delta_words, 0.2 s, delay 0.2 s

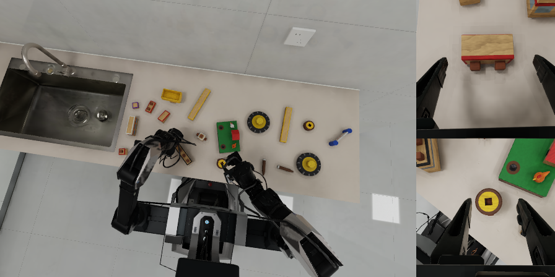R 84 795 40, -38 76 53, 87 11 48, 47. L -309 894 120, -75 65 10, 12 -2 99, 87. Camera 950, -1 98 19, 100 1 0

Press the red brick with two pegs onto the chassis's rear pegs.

R right 0 tipaway 0 open 1 L left 20 down 34 away 1 tipnear 1
